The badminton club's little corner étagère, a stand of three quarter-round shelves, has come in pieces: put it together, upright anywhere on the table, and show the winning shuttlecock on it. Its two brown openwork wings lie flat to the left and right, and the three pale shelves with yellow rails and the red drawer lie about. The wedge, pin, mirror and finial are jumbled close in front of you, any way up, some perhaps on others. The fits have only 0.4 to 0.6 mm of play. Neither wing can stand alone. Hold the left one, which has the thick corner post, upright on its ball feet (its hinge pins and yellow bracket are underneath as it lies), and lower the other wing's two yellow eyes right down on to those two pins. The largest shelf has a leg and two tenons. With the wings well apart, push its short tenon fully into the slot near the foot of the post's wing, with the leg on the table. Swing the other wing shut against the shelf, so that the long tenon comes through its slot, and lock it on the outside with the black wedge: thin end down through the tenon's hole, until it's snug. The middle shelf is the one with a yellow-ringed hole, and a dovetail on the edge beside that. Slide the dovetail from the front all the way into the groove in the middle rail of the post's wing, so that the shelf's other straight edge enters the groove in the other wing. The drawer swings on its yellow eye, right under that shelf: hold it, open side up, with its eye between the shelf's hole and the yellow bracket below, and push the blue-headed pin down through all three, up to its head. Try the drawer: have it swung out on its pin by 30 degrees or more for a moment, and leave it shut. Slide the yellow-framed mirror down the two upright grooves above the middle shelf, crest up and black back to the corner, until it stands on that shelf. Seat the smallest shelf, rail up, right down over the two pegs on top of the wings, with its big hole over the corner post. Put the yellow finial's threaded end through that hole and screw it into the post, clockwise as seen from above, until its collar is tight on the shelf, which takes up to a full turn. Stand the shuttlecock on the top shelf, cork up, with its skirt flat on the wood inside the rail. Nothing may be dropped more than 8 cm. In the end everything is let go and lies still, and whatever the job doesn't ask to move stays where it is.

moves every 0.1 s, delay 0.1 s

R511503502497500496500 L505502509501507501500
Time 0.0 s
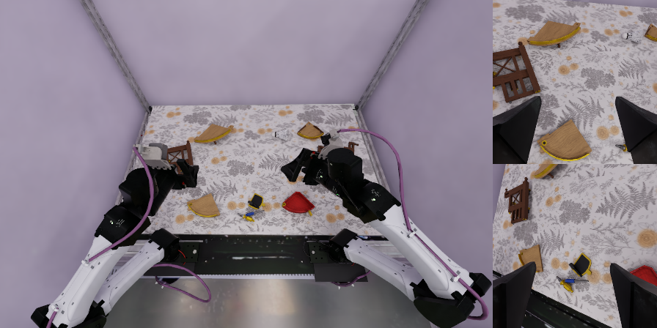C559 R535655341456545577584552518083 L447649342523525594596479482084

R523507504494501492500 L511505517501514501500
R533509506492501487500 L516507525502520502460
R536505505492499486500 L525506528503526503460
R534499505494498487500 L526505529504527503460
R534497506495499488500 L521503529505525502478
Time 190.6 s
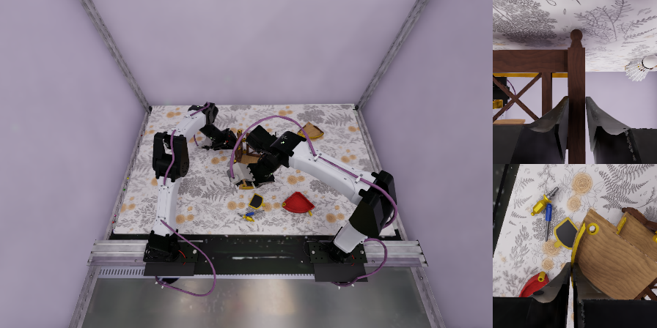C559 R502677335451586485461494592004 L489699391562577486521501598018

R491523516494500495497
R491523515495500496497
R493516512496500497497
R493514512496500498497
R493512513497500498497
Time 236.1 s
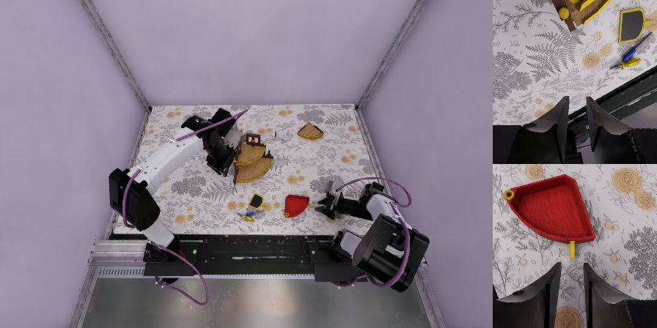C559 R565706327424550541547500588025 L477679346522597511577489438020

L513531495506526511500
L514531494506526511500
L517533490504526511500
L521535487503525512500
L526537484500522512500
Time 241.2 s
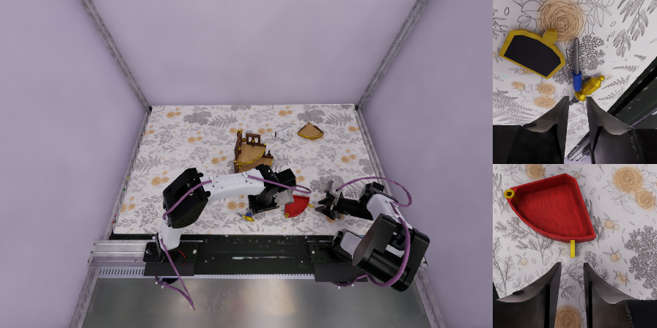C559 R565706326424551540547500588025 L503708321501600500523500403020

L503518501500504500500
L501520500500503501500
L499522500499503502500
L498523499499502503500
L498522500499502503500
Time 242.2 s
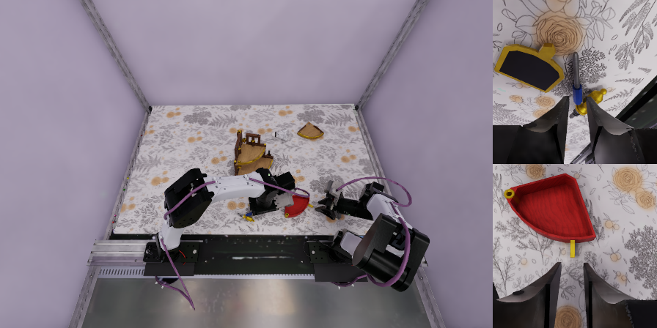C559 R565706326424551540547500588025 L504712321502600501520500402020

L498516500499501503500
L497515499499501503500
L497515499499501503500
L497514499499501503500
L498510499
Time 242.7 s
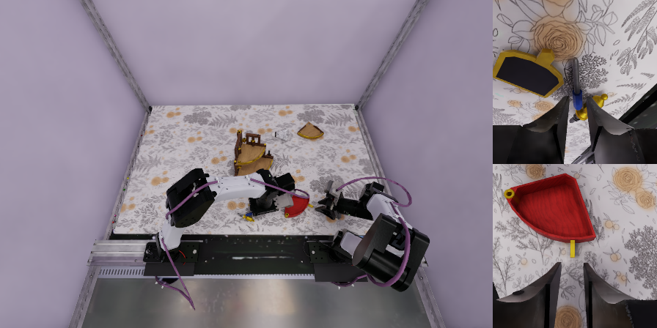C559 R565706326424551540547500588025 L503716321500600500520500402020

L499504500
hold
hold
hold
L501499500500500500481
L501499501500500500481
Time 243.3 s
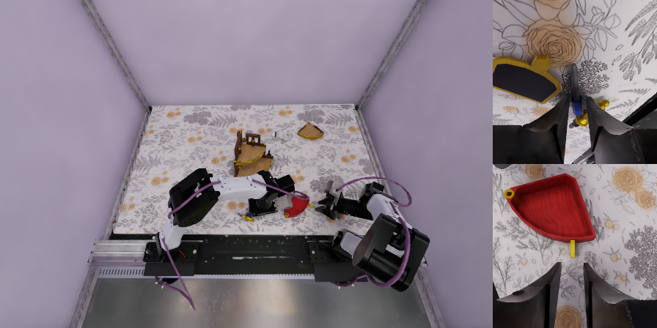C559 R565706326424551540547500588025 L503717321499600499519499402012

L501499501500500500488
L500499502500500500491
L500499502500500500491
L500499502500500500491
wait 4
L499495500
L498491499499500501491
L497485499
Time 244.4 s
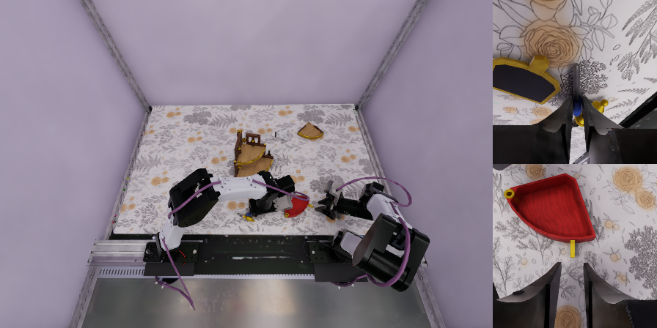C559 R565706326424551540547500588025 L503717321499600499518499402010

L498480499
L499476499
L499473499
L496470503500503499491
L492470506501507498491
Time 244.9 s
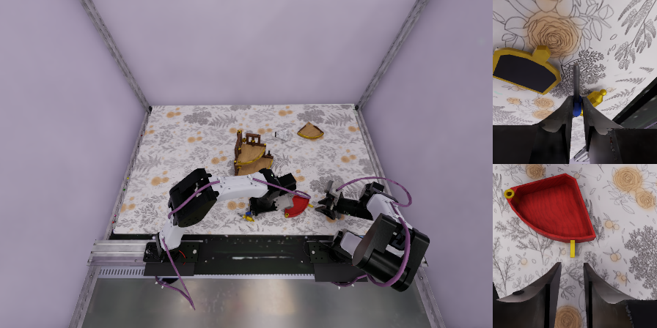C559 R565706326424551540547500588025 L503712321497600498517499402010

L484469510501512498491
L480467514501515497491
L472467520501520496491
L464470522501525497491
L457481522501528498491
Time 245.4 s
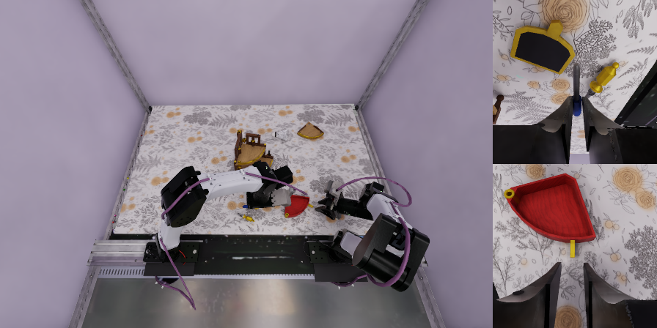C559 R565706326424551540547500588025 L498705327499600499499499400010

L456490520501529498491
L459503517501528498491
L464512514502527498491
L479510511502520497491
L485509509502516496491
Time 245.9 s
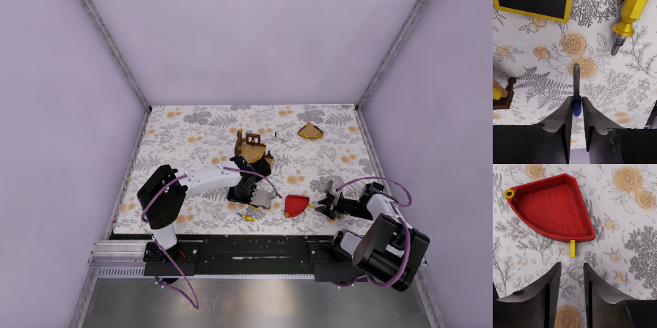C559 R565706326424551540547500588025 L480707332496600498469497405010

L488507509502513495491
L490505506502509496491
L488504504502507496491
L491504504502507496491
L491502503502505496491
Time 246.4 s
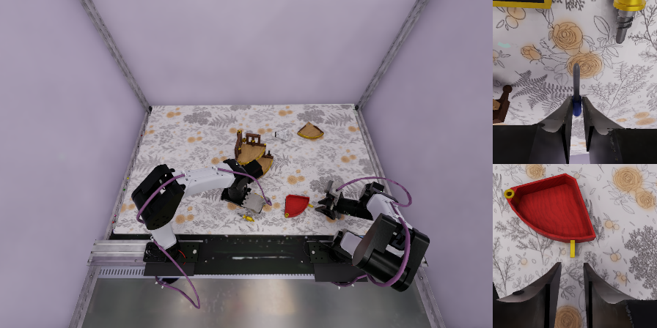C559 R565706326424551540547500588025 L477711334497600499457498410010

L492503503502503497491
L496504503502502497491
L496503501502501497491
L496504500501500497491
L496505500
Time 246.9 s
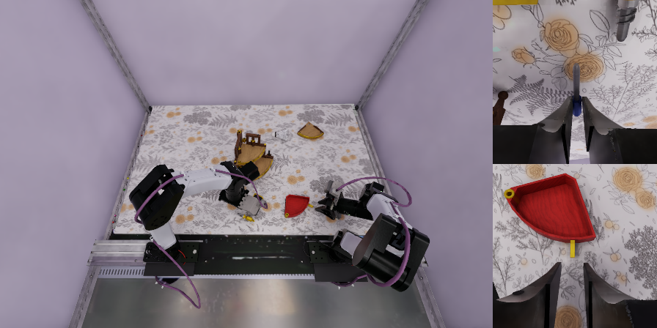C559 R565706326424551540547500588025 L475714334498600499454498411010

L496504500
L496505499500498498491
L495506498
L495505497
L495504497
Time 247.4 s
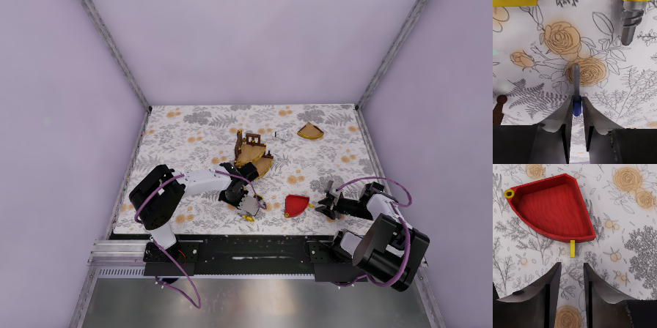C559 R565706326424551540547500588025 L475716335499600500454500411010

L496502497
L496502497
L496502497
L496501497
L498499498
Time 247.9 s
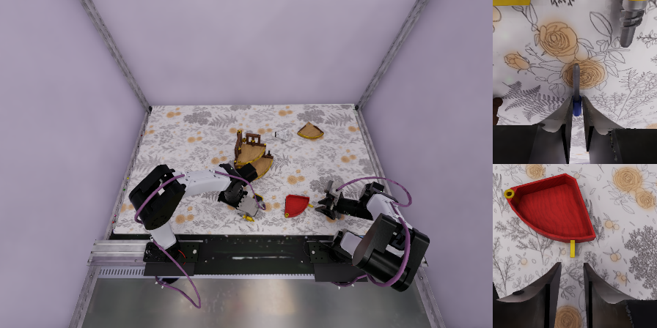C559 R565706326424551540547500588025 L474717335499600500454499411010

L499499498
L499499498
L500499498
L500499498
L500499498
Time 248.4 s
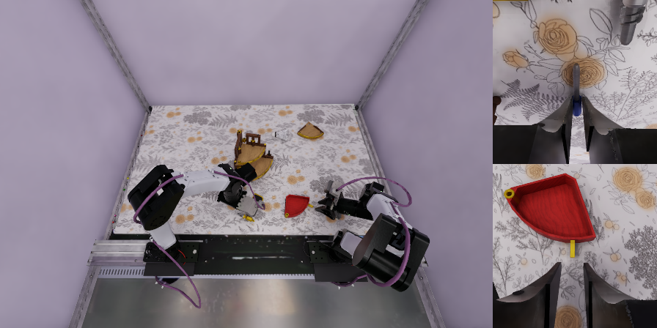C559 R565706326424551540547500588025 L474717334500600500455500411010

L500499498
hold
hold
L501499500500500500514
L501499500500500500514
L501499500500500500513
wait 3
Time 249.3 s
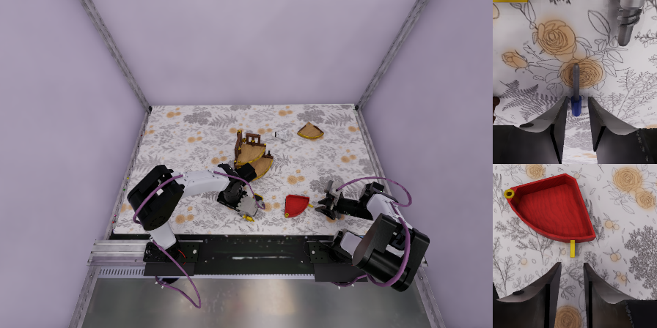C559 R565706326424551540547500588025 L474717334500600499455499411023

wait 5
L502499502
L502500502
L502500502
L502500502
L502500502
L502500502
L501500502
hold
hold
hold
L498495499
L496489498499500502500
L496482498
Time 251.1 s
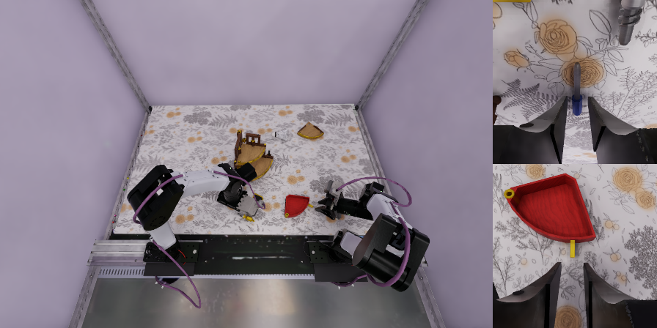C559 R565706326424551540547500588025 L474716334500600499455499411023

L496476499
L494475497501497501507
L490474494501494501507
L485476490501489501505
L482478486501485502500
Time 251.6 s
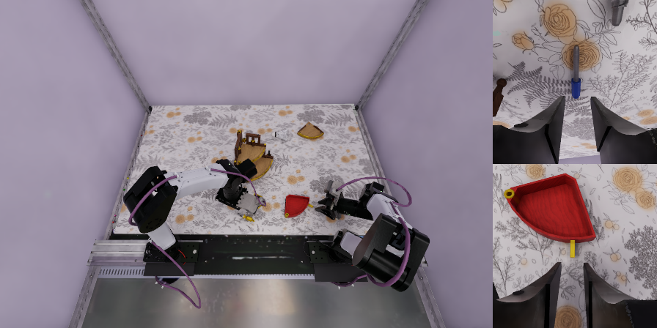C559 R565706326424551540547500588025 L473709334499600499458499409029

L477478482501479502500
L471477477501475503500
L468479474500471503500
L465483471500470504500
L466489472499469504500
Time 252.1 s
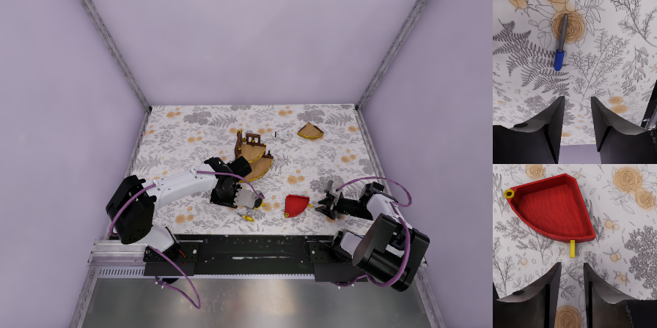C559 R565706326424551540547500588025 L468699328502600502483502402029

L468494475499468505500
L474497480499468504500
L477499484500468504500
L481501486500468504500
L483501488500468503500
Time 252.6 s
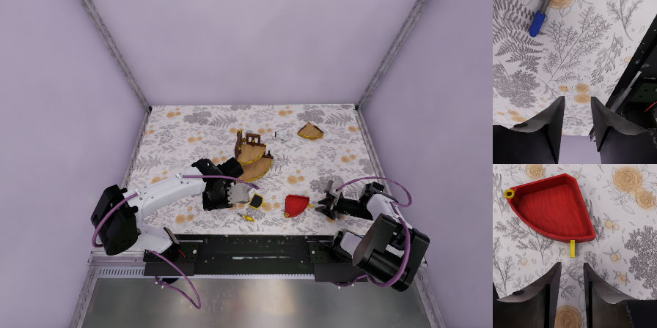C559 R565706326424551540547500588025 L462696322500600502517502402029

L485502489500468503500
L486502490501468503500
L487503491501468503500
L488503491501468503500
L488503492501468503500
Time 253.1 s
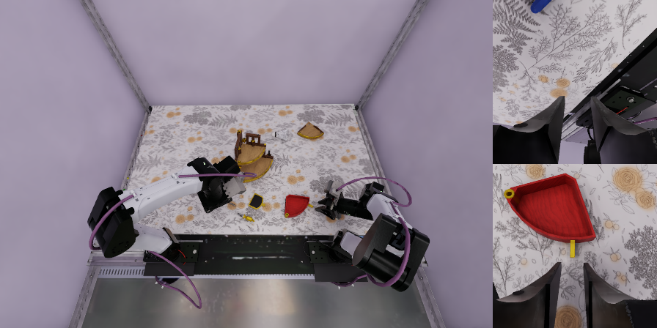C559 R565706326424551540547500588025 L460695320499600503550503414029

L489503492501468503500
L490503493501468503500
L490503493501468503500
L490503494501468503500
L491503494502468503500
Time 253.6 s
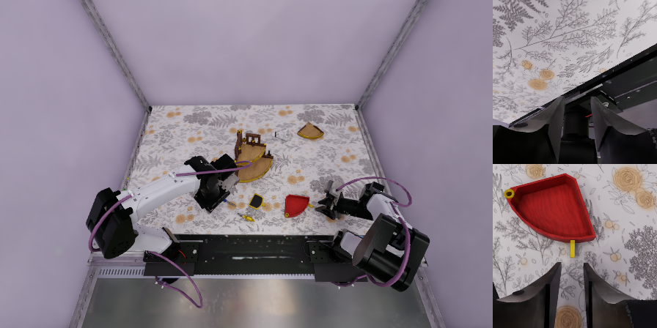C559 R565706326424551540547500588025 L460695319498600503577504437029

L492503495502468503500
L492503495502468503500
L492503496502468503500
L491503497502468504500
L492503497502468504500
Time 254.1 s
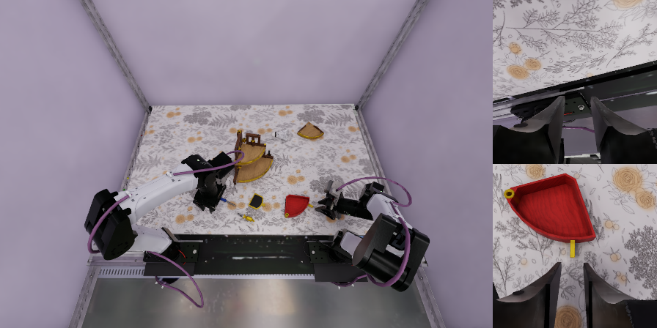C559 R565706326424551540547500588025 L461694319497600504594505467029

L492504498502468503500
L493503499503468503500
L493503500503468503500
L492503500503468503500
L492504500503468503500
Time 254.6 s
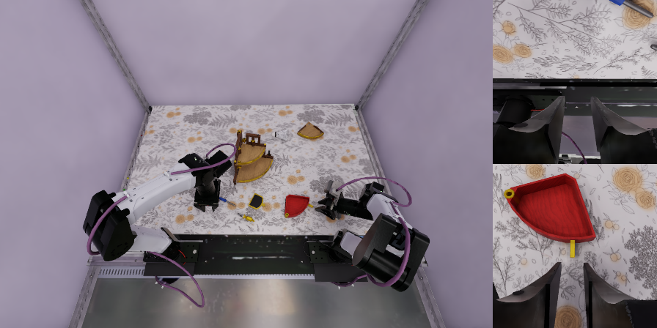C559 R565706326424551540547500588025 L461694319495600505600505502029

L492504501503468503500
L492504502503468504500
L492505503502468504500
L492506505502468504500
L494507508503468503500
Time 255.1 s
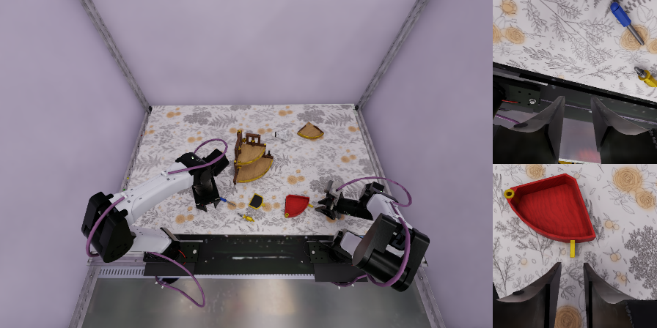C559 R565706326424551540547500588025 L462693321494600506593503537029

L496508510503468503500
L499510514504468503500
L501513518504468503500
L505517524504468503500
L509519530505468502500
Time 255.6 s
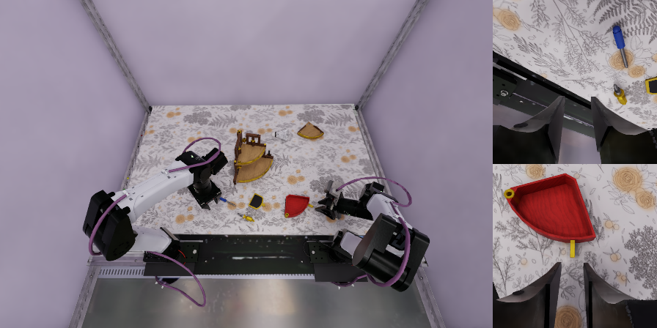C559 R565706326424551540547500588025 L463695325491600504575504566029

L511519533505470502500
L511516534506473501500
L508512529506479501500
L505511525506483501500
L503510521505486501500
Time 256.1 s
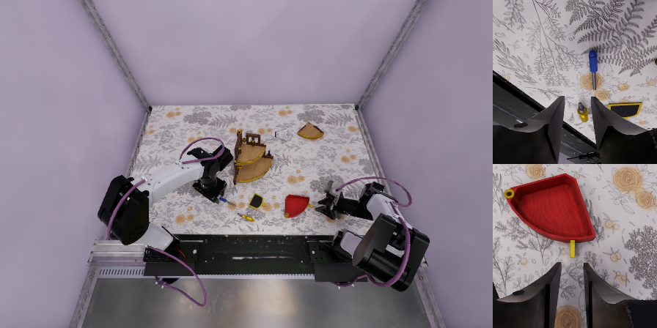C559 R565706326424551540547500588025 L468701333490599504554502584029

L502509518505489502500
L499510514504492502500
L497510511503494503500
L496511509503496503500
L494514506502497503500
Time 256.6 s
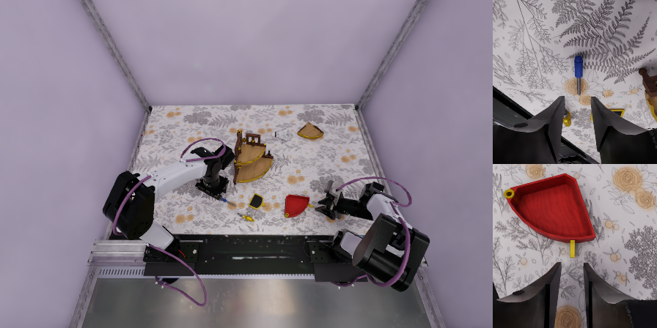C559 R565706326424551540547500588025 L470703336490599505546500589029

L493515505501497503500
L492514503501498504500
L490514501500498505500
L489513499499498505500
L489511498499498505500
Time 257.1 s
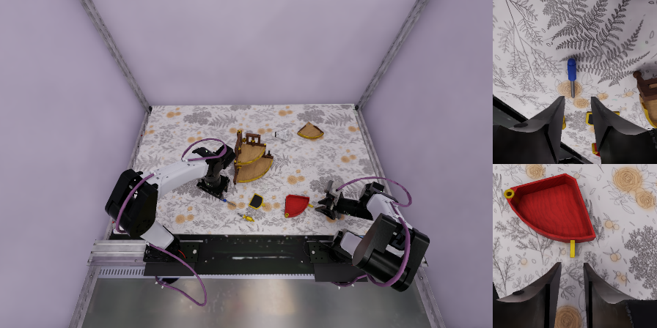C559 R565706326424551540547500588025 L471705338491599507545498589029

L488511498499498505500
L488511498499498505500
L490509498499499504500
L493506499
L497502500
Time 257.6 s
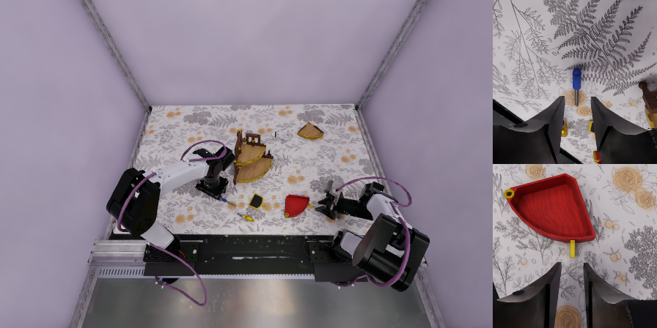C559 R565706326424551540547500588025 L468707337487599505544501590029

hold
hold
hold
hold
L500506501501500499500
L501512503
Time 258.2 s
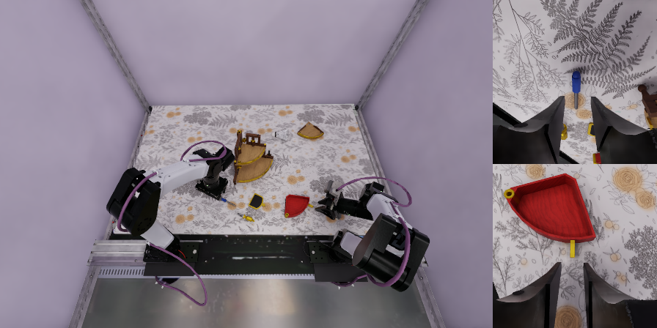C559 R565706326424551540547500588025 L468708338487599506544500590029

L501515504502500499500
L502511505
L502510504
L501509503
L499510500
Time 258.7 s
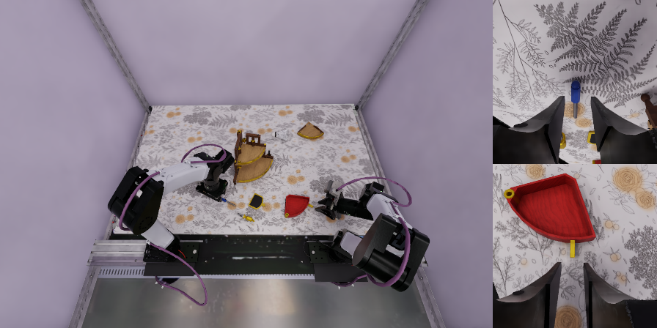C559 R565706326424551540547500588025 L468712338488599507544499590029

L499509500500501501500
L499509500
L499509500
L500507500
L500505500
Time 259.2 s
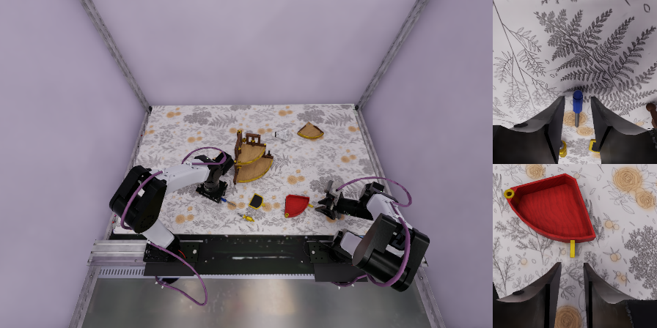C559 R565706326424551540547500588025 L467716338487599507544499590029

L501502501
hold
hold
hold
L500501500499501501471
